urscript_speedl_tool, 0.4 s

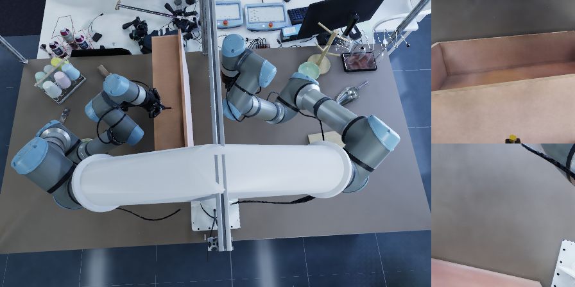R 54 1080 575, 1 100 0, 30 -1 -95, 48. L -243 1158 539, 35 93 15, -2 -15 99, 6. Camera 1633, 0 95 31, 100 0 0

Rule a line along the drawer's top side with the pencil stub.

speedl(in_tool([0.000, 0.000, 0.000, 0.00, 0.00, 0.00]), a=5) # right
rq_move(115) # right
speedl(in_tool([-0.036, -0.076, -0.029, -0.14, -0.04, 1.01]), a=5) # left
rq_move(255) # left
